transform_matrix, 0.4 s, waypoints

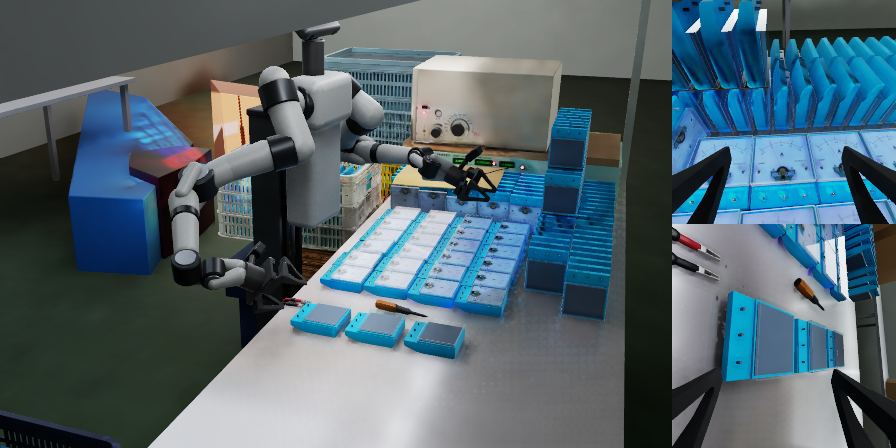R 213 -419 92, 53 67 -51, 63 9 77, 89. L 442 303 166, 93 9 -36, 9 -100 0, 89. Base. Camera 1063 -1744 835, -45 82 -34, 88 48 0
right matrix: -0.562 0.634 0.530 0.213 0.734 0.087 0.674 -0.419 0.381 0.768 -0.515 0.092; gripper: 0.089
left matrix: 0.362 0.094 0.928 0.442 0.034 -0.996 0.087 0.303 0.932 0.000 -0.364 0.166; gripper: 0.089
base: 0.000 0.000 0.000

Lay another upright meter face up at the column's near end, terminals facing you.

right matrix: -0.557 0.639 0.530 0.212 0.735 0.083 0.673 -0.419 0.386 0.765 -0.516 0.091; gripper: 0.090
left matrix: 0.363 0.092 0.927 0.442 0.033 -0.996 0.086 0.303 0.931 -0.001 -0.364 0.166
base: 0.000 0.000 -0.001
